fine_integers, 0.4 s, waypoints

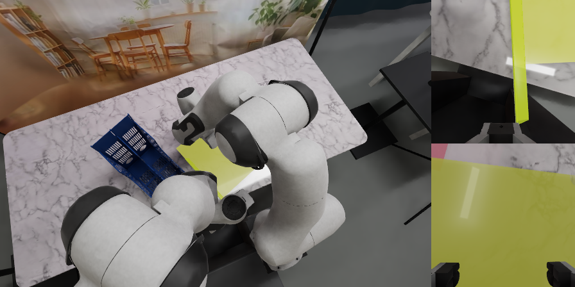R 446 -118 34, -36 -10 -93, -89 -25 37, 76. L 116 -85 49, 1 0 -100, 29 -96 0, 0. Camera 81 -16 986, 33 -14 -93, -38 -92 0
44611,-11801,3394,22466,-17028,-3345,7597,11565,-8480,4938,31062,4549,165,0

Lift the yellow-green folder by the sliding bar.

44309,-12190,2193,22497,-16885,-3321,7800,11527,-8616,4595,31093,4565,88,0
